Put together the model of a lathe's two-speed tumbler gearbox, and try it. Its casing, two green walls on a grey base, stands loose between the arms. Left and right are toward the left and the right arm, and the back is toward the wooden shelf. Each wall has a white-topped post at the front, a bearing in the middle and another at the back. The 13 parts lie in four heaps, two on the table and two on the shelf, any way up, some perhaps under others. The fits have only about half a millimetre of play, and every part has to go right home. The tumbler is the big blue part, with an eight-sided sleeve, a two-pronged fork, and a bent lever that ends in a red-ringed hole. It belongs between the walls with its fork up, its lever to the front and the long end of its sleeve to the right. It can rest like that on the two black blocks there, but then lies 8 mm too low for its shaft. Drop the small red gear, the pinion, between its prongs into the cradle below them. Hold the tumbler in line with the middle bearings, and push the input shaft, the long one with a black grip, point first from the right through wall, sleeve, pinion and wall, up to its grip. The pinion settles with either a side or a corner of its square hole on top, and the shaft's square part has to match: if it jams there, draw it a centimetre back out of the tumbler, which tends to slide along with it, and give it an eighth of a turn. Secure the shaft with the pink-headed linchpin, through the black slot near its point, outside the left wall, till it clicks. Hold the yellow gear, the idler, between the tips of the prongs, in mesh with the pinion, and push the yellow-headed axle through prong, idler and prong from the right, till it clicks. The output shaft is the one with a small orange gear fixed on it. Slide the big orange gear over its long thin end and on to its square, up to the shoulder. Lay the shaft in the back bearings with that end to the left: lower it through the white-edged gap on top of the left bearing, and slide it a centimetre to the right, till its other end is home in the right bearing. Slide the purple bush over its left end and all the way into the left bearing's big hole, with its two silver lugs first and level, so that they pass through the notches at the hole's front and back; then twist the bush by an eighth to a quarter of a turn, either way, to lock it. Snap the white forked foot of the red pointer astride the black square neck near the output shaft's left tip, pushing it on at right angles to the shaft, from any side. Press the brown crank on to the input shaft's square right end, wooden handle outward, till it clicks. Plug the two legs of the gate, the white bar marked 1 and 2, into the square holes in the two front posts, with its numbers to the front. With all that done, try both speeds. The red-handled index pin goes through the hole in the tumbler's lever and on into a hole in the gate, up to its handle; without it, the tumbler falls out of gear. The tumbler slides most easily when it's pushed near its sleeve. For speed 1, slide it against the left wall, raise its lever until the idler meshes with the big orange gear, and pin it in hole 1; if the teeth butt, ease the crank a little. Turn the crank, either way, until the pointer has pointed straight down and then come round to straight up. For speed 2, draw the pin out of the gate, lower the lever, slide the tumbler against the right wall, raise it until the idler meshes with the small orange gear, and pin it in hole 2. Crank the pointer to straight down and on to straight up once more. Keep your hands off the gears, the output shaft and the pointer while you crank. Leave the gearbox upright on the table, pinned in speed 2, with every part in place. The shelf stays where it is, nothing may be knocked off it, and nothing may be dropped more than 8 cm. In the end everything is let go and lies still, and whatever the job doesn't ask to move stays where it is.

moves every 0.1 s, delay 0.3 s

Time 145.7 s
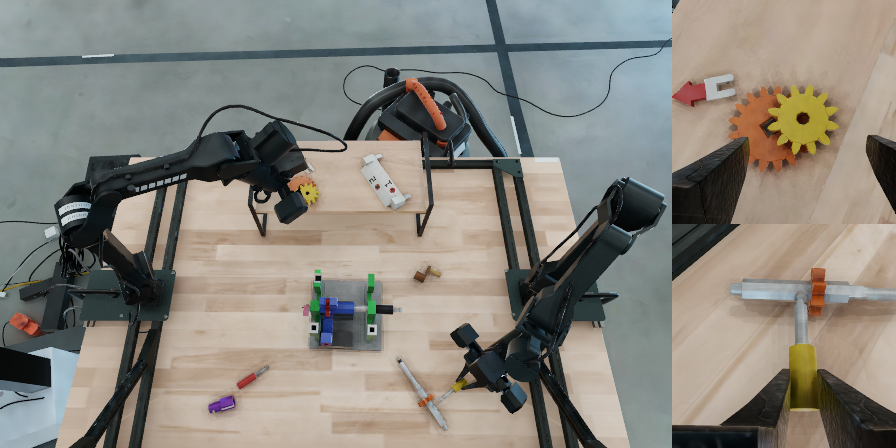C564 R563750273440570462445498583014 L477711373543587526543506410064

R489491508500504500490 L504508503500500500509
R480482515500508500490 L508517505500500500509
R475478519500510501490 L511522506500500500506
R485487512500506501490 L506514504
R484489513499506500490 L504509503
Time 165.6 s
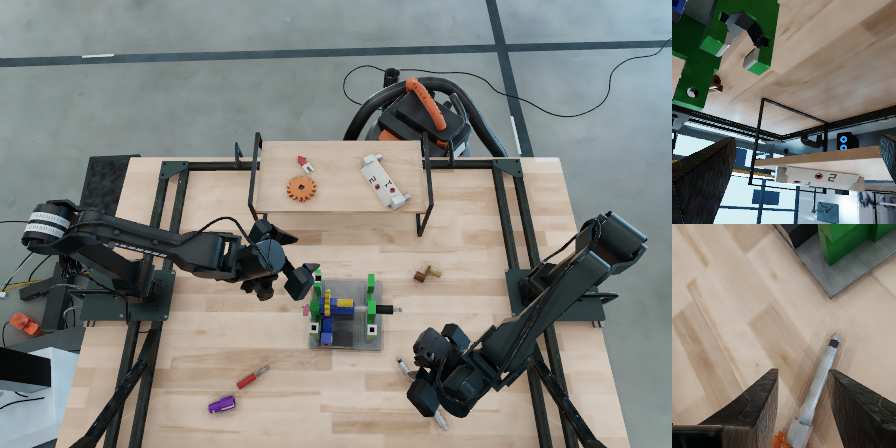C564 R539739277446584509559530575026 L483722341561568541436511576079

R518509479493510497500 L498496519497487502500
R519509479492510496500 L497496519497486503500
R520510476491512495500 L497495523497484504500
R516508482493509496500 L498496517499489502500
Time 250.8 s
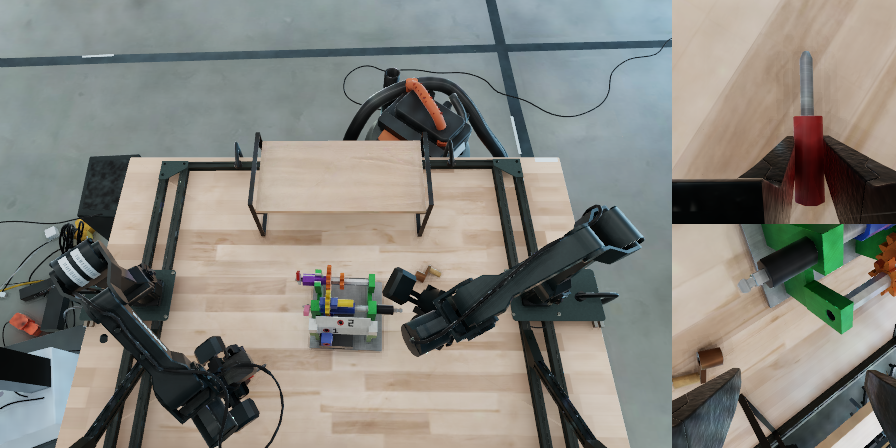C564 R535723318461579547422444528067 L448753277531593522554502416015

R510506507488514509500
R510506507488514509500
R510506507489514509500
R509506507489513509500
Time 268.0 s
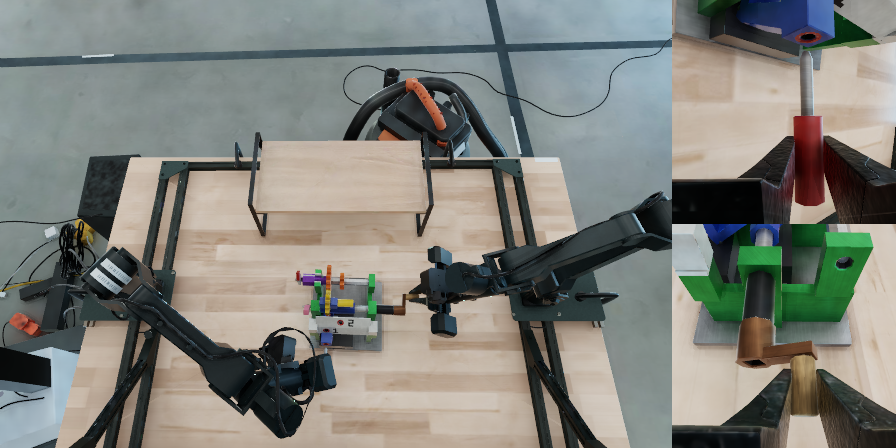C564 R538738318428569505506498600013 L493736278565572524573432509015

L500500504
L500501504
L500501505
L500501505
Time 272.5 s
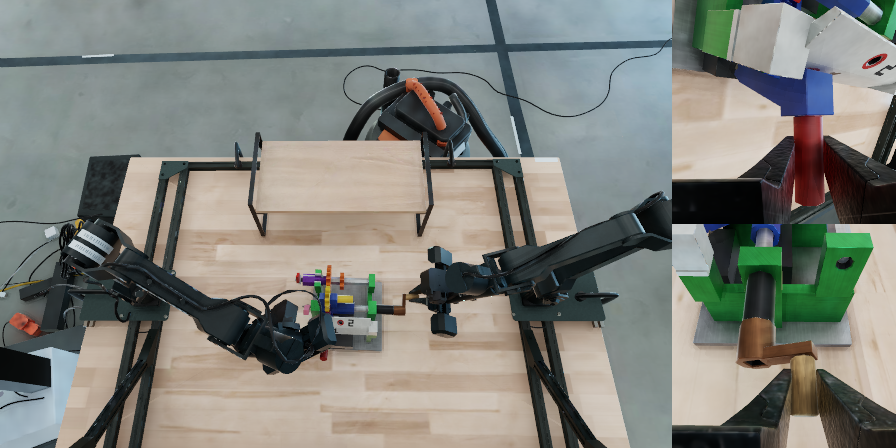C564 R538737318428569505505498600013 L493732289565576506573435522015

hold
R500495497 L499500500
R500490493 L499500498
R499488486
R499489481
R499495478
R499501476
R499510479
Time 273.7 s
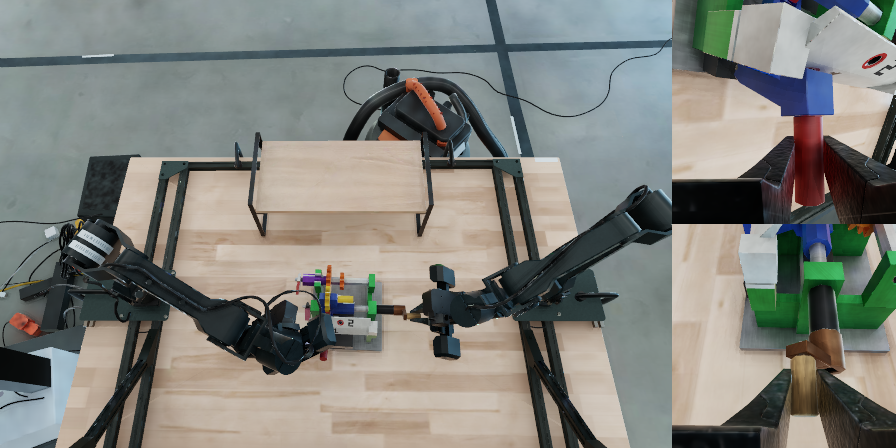C564 R538735306428569505505498600013 L493732289565576507573435522015

R499521508
R500517515
R500512520
R501505523
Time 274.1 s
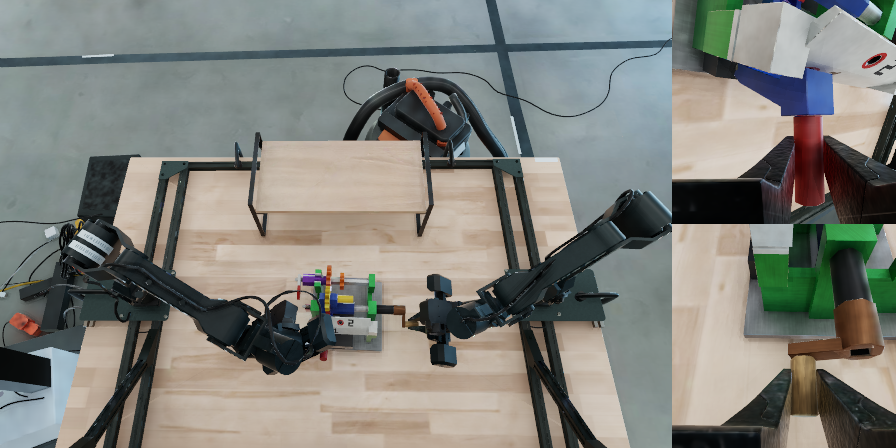C564 R538745305428569505505498600013 L493732289565576507573435522015

R501499523
R500497514
R500493510
R500490510
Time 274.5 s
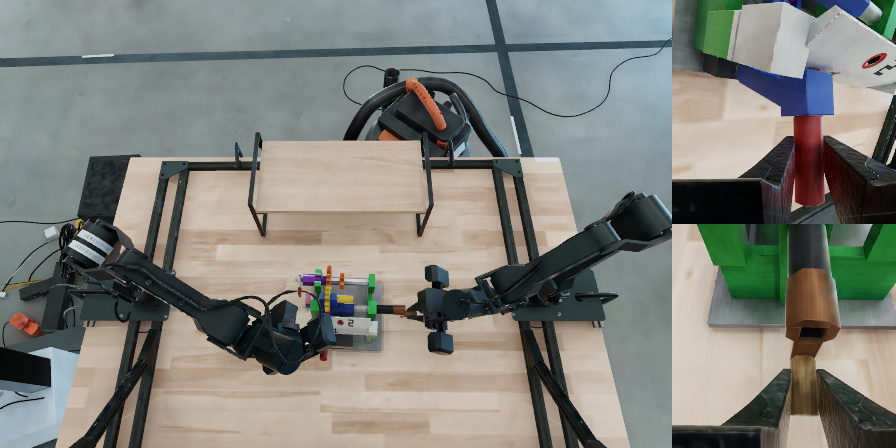C564 R538747312428569505505498600013 L493732289565576507573435522015

R501490511
R500493506
R500493502
R500493501
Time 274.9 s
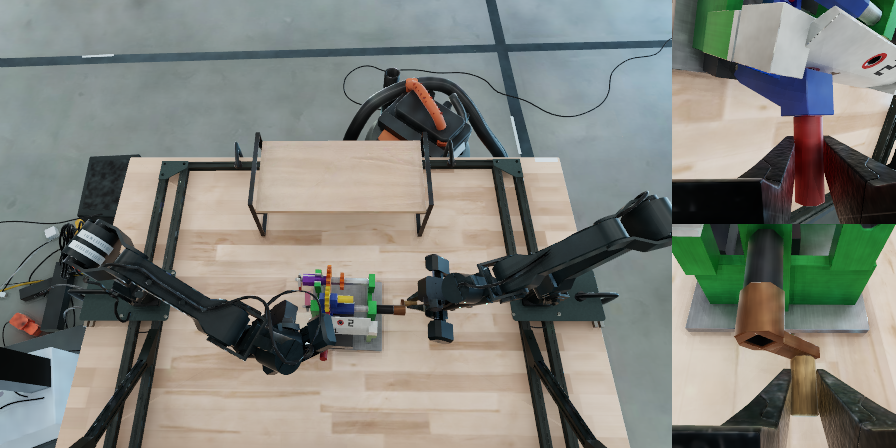C564 R538744317428569505505498600014 L493732289565576507573435522015

R500493501
R500494501
R500494501
R499494500
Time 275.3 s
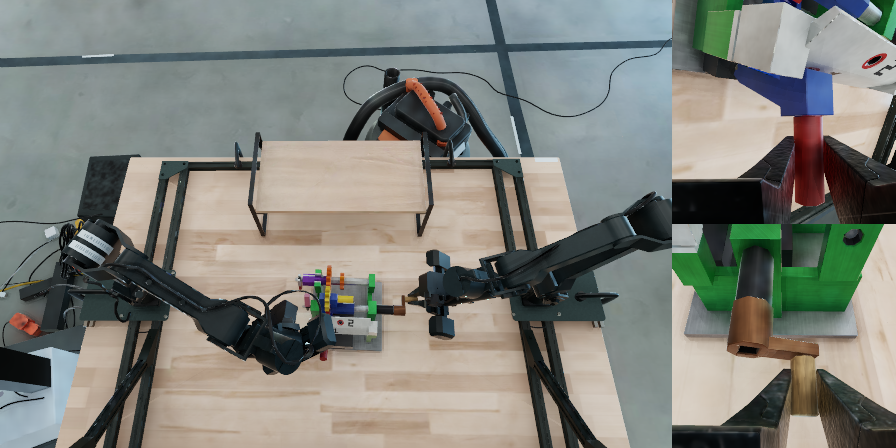C564 R538742318428569506506498600014 L493732289565576507573435522015

R500495501
R500495501
R500497501
hold
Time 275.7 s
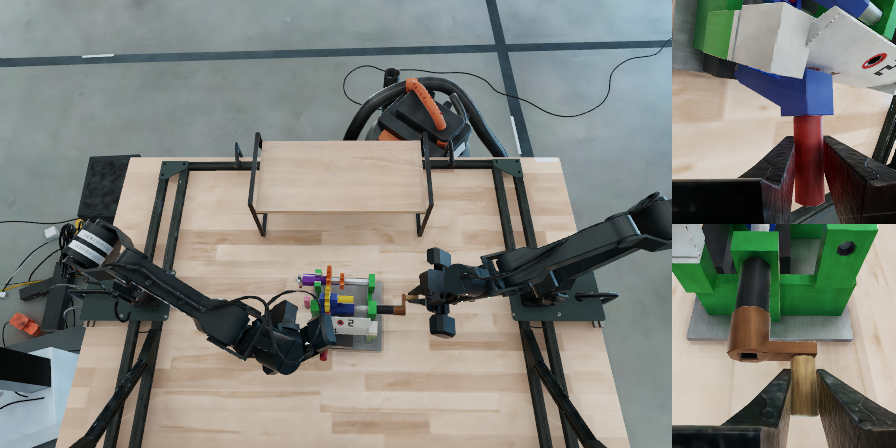C564 R538740318428569506506498600014 L493732289565576507573435522015

hold
hold
R500493497
R500487495
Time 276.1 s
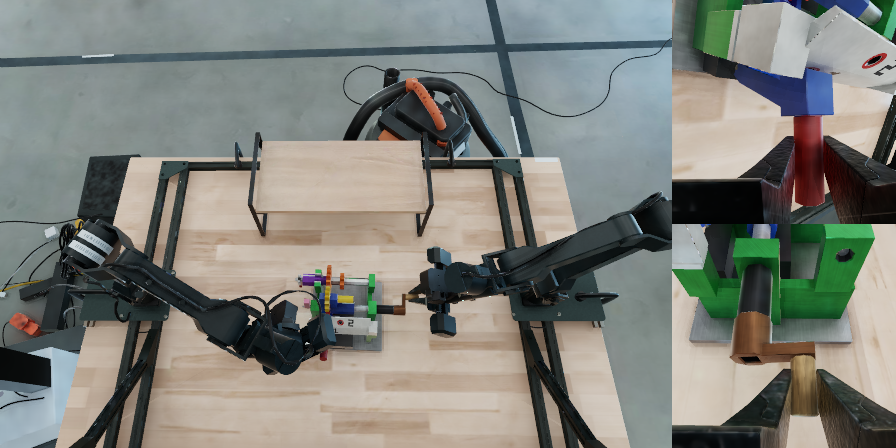C564 R538739318428569505506498600014 L493732289565576507573435522015

R499484489
R499485483
R499491477
R499497475
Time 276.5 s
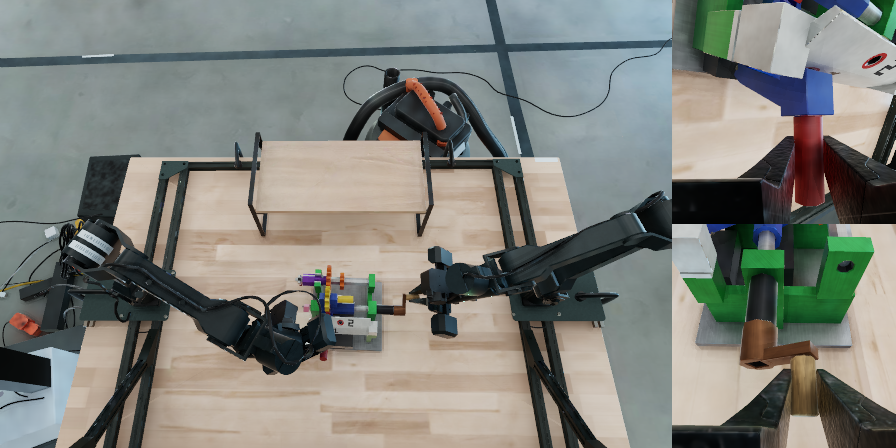C564 R538735317428569506505497600014 L493732289565576507573435522015

R498507478
R498513481
R499520487
R499522493
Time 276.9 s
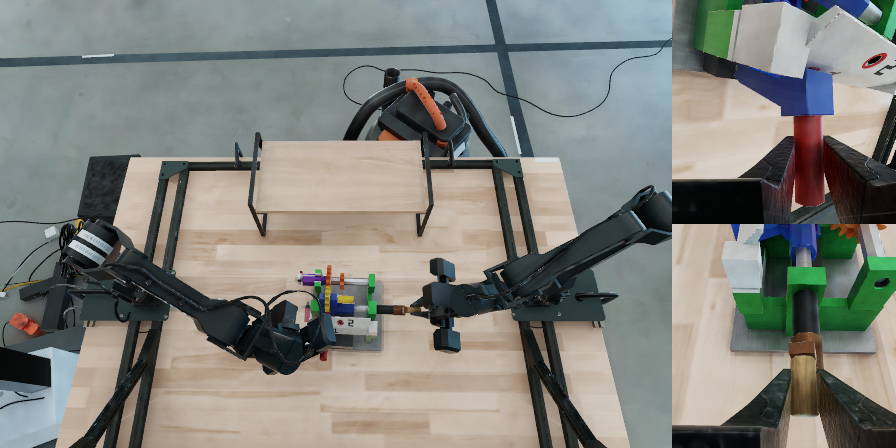C564 R538733308428569505505498600014 L493732289565576507573435522015

R499524502
R499523509
R500518516
R500512520
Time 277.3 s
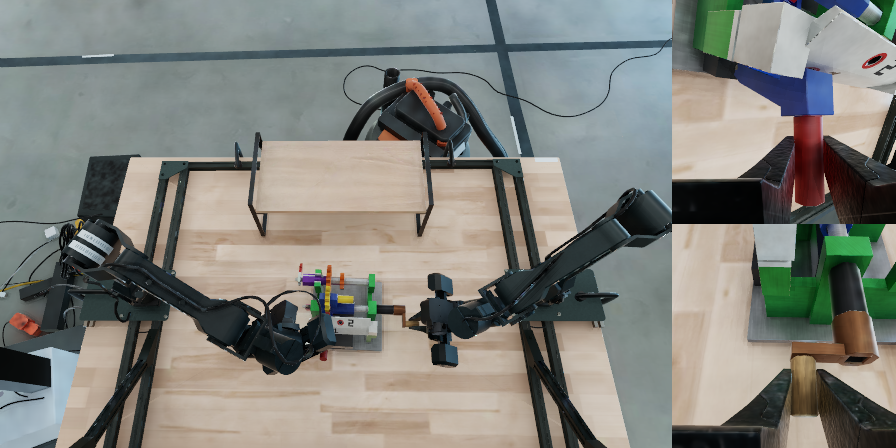C564 R538741304428569505505498600013 L493732289565576507573435522015

R500504522
R501498524
R501497515
R501492512
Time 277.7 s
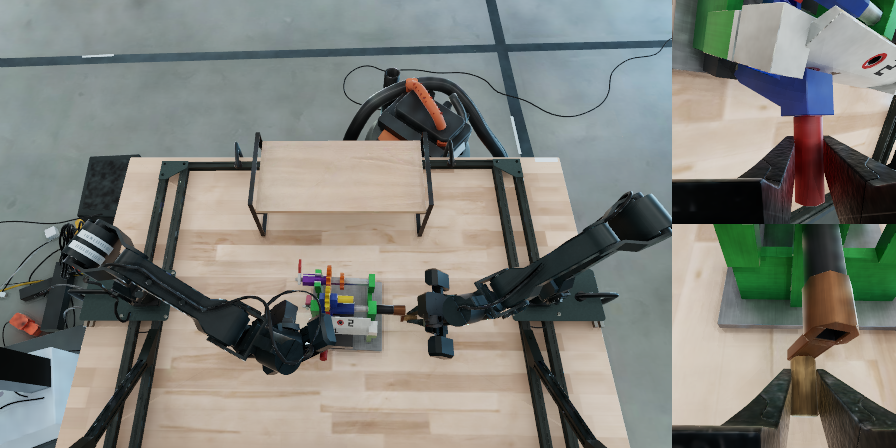C564 R538748311428569505505498600013 L493732289565576507573435522015

R500485513
R500485511
R500488506
R501490502
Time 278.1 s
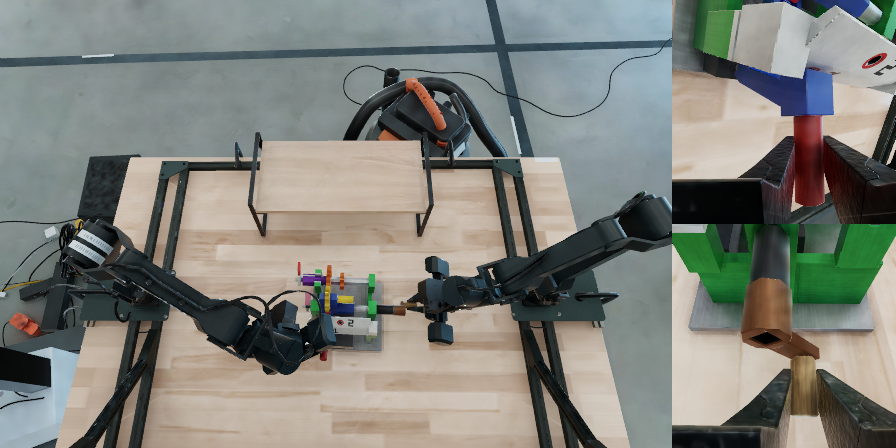C564 R538745316428569505506498600013 L493732289565576507573435522015

R500489501
R500493501
R500498501
hold
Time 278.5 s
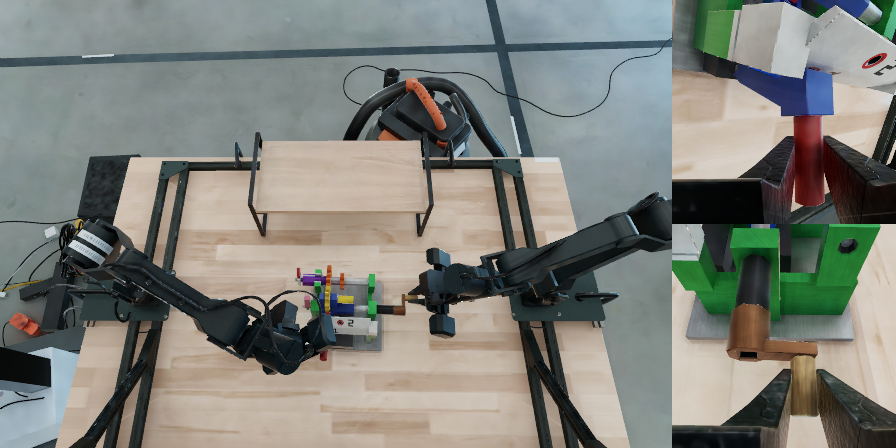C564 R538740318428569505505498600014 L493732289565576507573435522015

hold
hold
hold
L500499499
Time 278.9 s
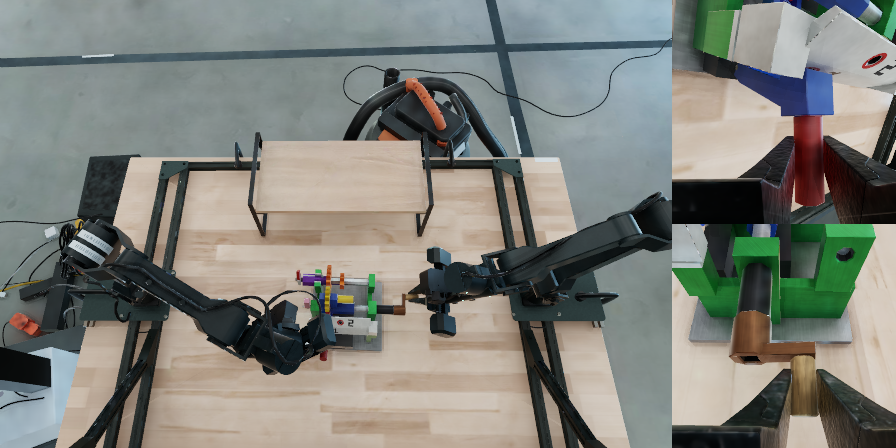C564 R538739318428569505505498600014 L493732289565576507573435522015

L500498496
L500497495
L500498495
L501498494
L502498494499501500490
L501497494
L501497495
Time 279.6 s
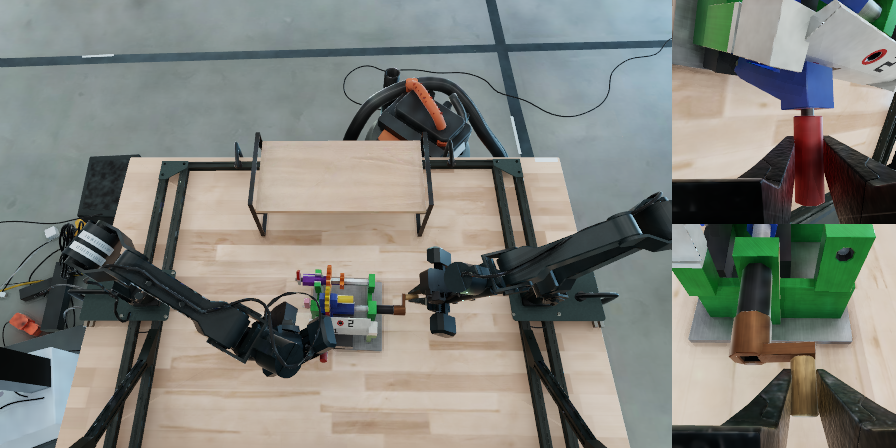C564 R538739318428569505505498600014 L493732288565576508573435522015

L501497494
L501498496
hold
hold
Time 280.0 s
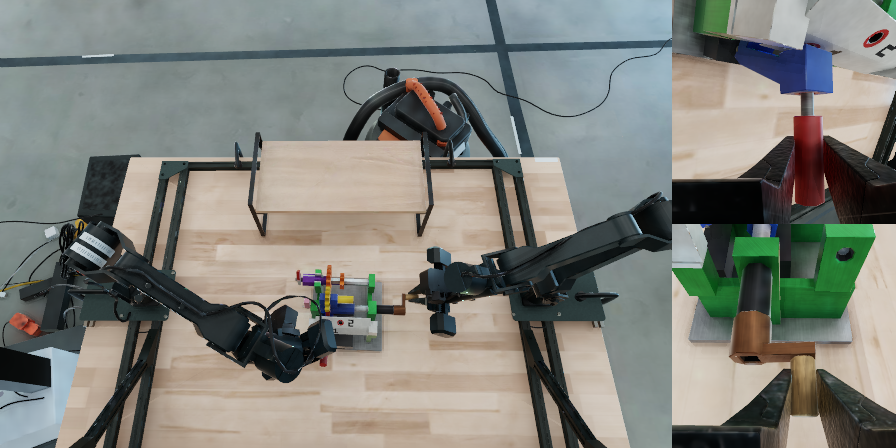C564 R538739318428569505505498600014 L493731285564576507574436522015

hold
L501501500502500499490
L501503499504500499490
L500505500505500500490
L500505499504500500490
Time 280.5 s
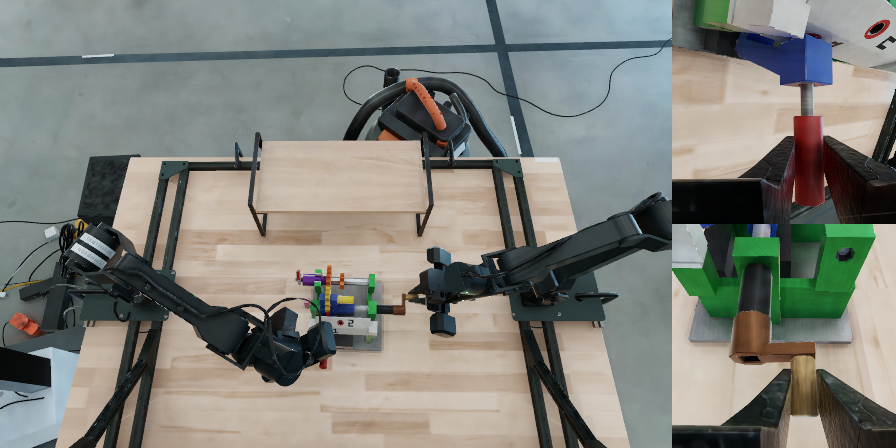C564 R538739318428569505505498600014 L493731285565576507574436521015

L500504499504500500490
L500504499505500500490
L500504499505500500490
L500504499504500500490
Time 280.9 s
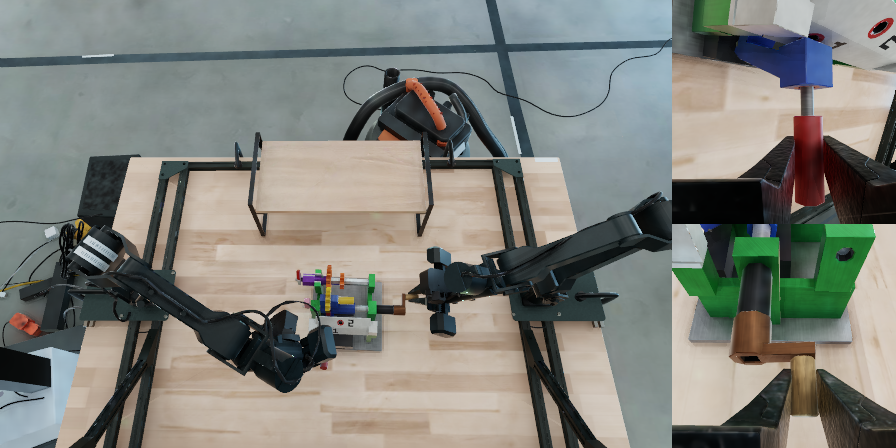C564 R538739318428569505505498600014 L493733285565575511573434518015

L502503499503500499490
L504502499
L505501499502500500490
L504500500
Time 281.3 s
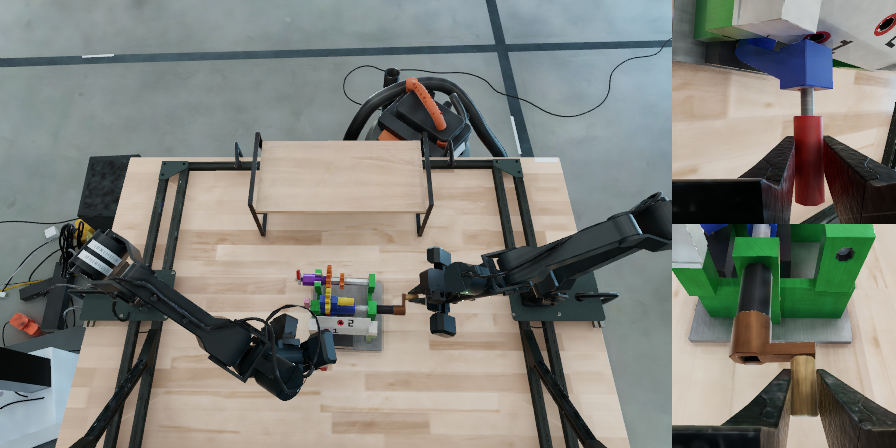C564 R538739318428569505505498600014 L493735285565575515573433514015

L504500499
L504500500
L505500500
L504500500
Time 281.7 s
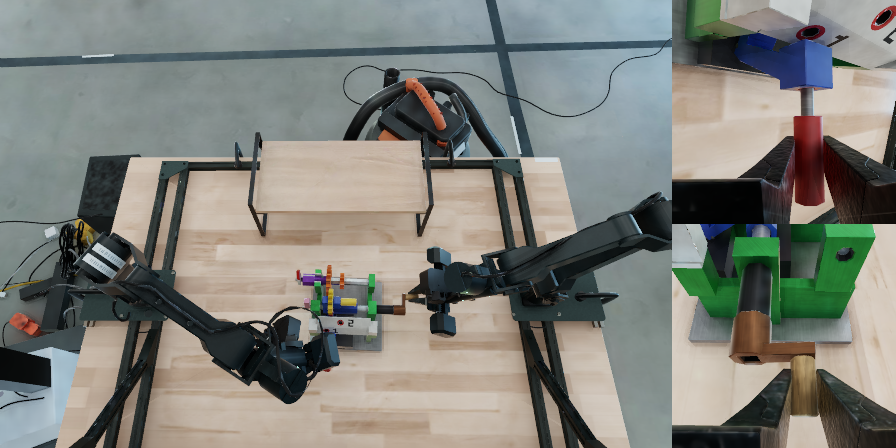C564 R538739318428569505505498600014 L495735284565574517573433513015

L504500499
L505499499
L506499499
L505499500
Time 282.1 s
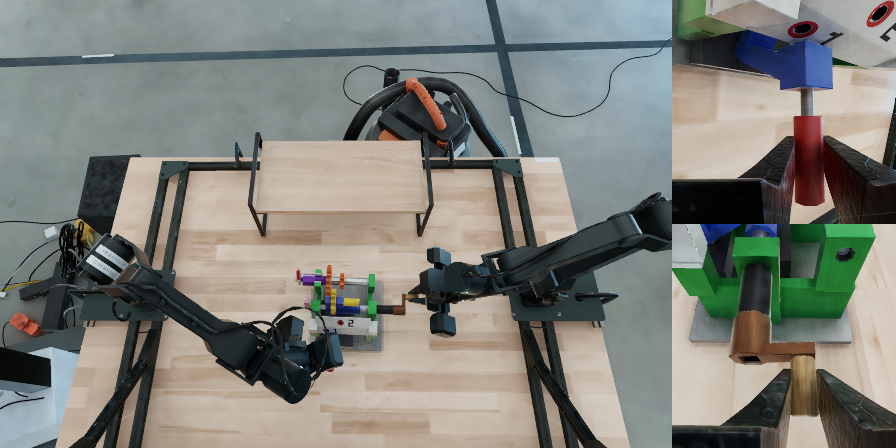C564 R538739318428569505505498600014 L496735284565574517573433513015

L504499500
L505499500
L505500500
L505499499
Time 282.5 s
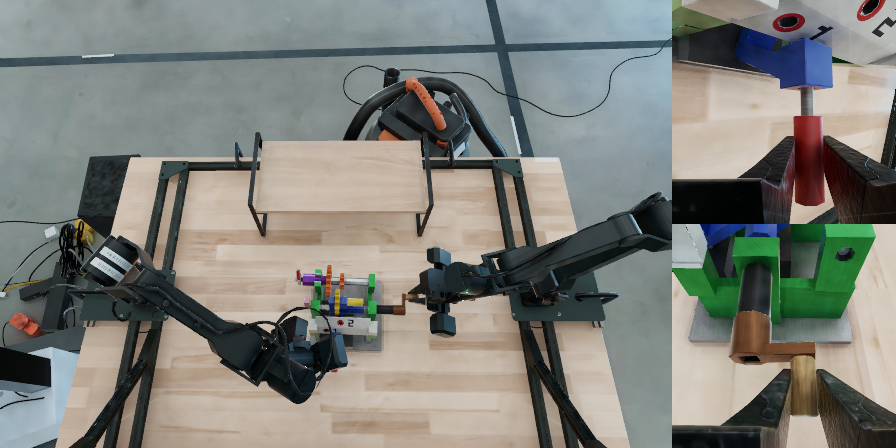C564 R538739318428569505505498600014 L498735284565574517573433513015

L504500499
L504500500
L505500500
L505499500
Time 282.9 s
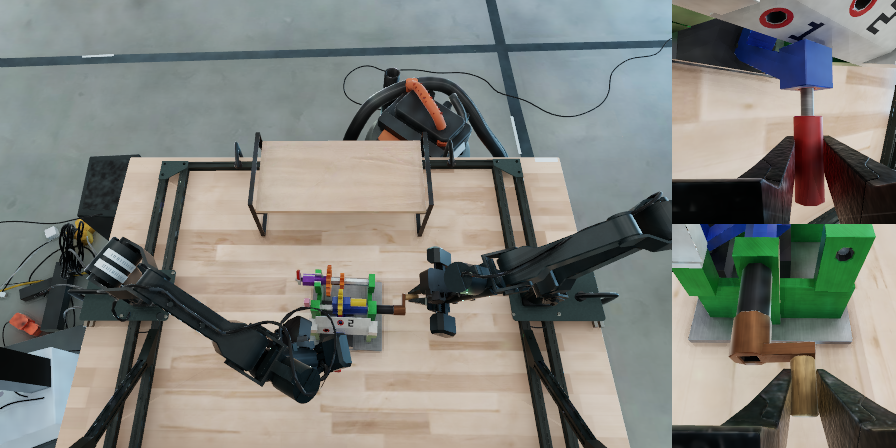C564 R538739318428569505505498600014 L500735284565574517573433513015

L500500500
L500500500
hold
hold
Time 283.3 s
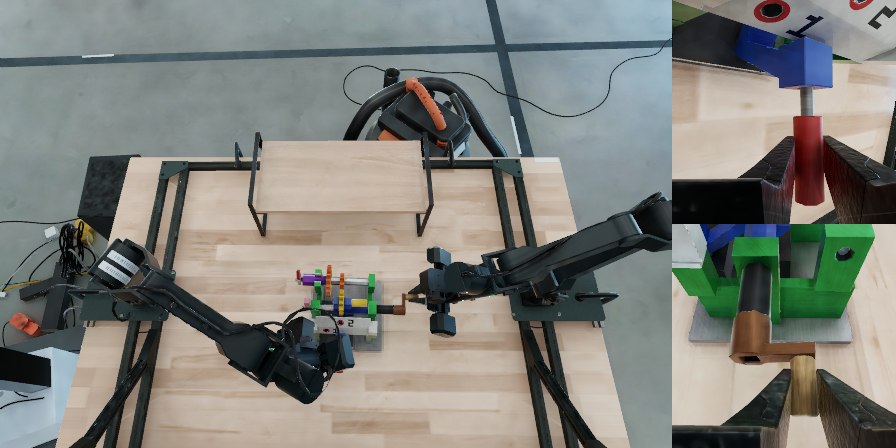C564 R538739318428569505505498600014 L501736284564575516574434513015

hold
L500492502493500500490
L498485504486501500490
L498482506482501500490
L499483506482501501490
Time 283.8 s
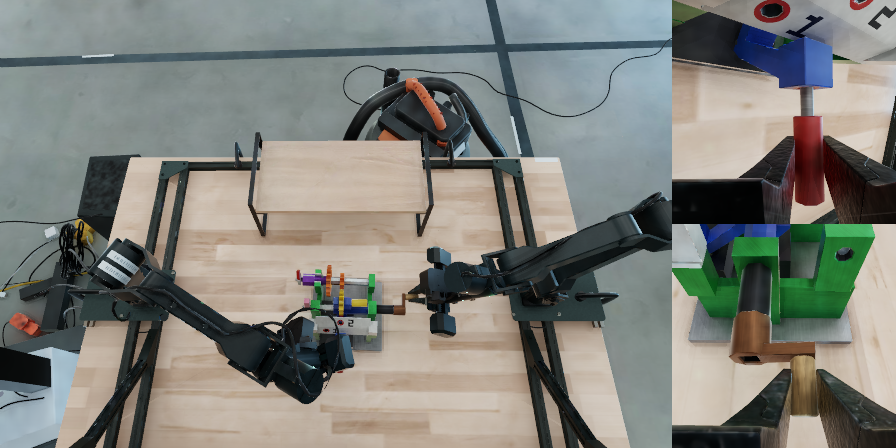C564 R538739318428569505505498600013 L501735284564575515574434514015

L499483506482501501490
L499483508482501500490
L499490505489500500490
L499497500496500500490
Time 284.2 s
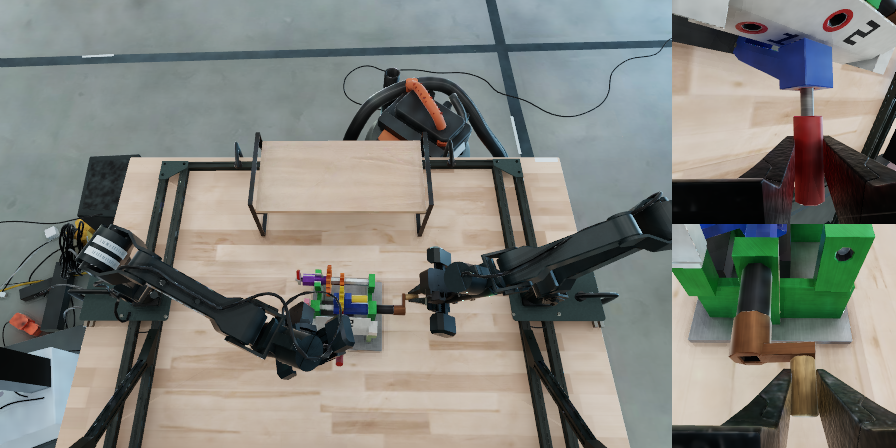C564 R538739318428569505505498600013 L501729286564577498574439528015

hold
hold
hold
hold
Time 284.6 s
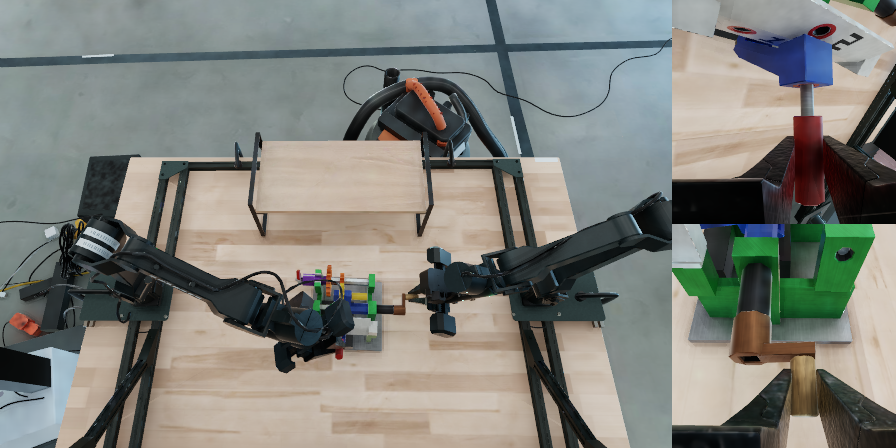C564 R538739318428569505505498600013 L501725287564576488574443536015

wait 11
L500498502498500500490
L500496503496500500490
L500496503496501500490
L500497502496501500490
L500496502496500500490
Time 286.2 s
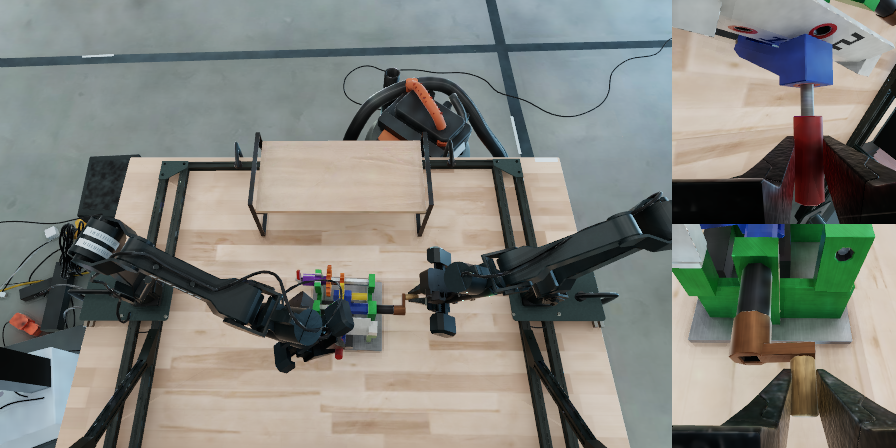C564 R538739318428569505505498600013 L501725288564576486574444537015

L500496503495500501490
L500496503495500501490
L500496502495501500490
L500496502496501500490
